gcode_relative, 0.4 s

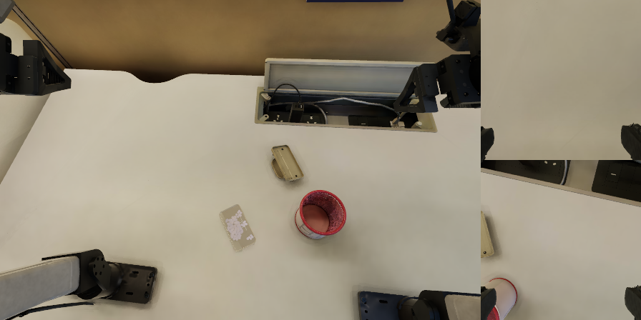R 332 -268 240, 27 19 -94, 22 -97 -13, 81. L 276 355 314, 47 -1 -88, 1 -100 2, 81. Camera 50 2 566, 42 9 -90, 10 -99 -5

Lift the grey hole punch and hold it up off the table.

T1 G91 G1 X5.1 Y38.3 Z-26.8 A2.3 B4.2 C4.4 S81.2
